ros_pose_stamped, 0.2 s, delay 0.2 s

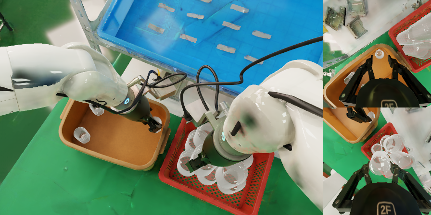R 414 -59 219, 5 7 -100, 76 -65 -1, 65. L 505 117 106, 23 -19 -95, -61 -79 1, 55. Camera 248 -7 886, 36 13 -92, 35 -94 0
right_pose: {position: {x: 0.4139, y: -0.0594, z: 0.2194}, orientation: {x: -0.907, y: -0.418, z: -0.036, w: 0.020}}
right_gripper: {position: 0.0650}
left_pose: {position: {x: 0.5055, y: 0.1172, z: 0.1062}, orientation: {x: 0.936, y: -0.320, z: 0.141, w: 0.053}}
left_gripper: {position: 0.0547}

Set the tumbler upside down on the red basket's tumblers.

right_pose: {position: {x: 0.4158, y: -0.0606, z: 0.2181}, orientation: {x: -0.908, y: -0.417, z: -0.037, w: 0.019}}
right_gripper: {position: 0.0244}
left_pose: {position: {x: 0.5080, y: 0.1187, z: 0.1038}, orientation: {x: 0.935, y: -0.320, z: 0.142, w: 0.050}}
left_gripper: {position: 0.0536}
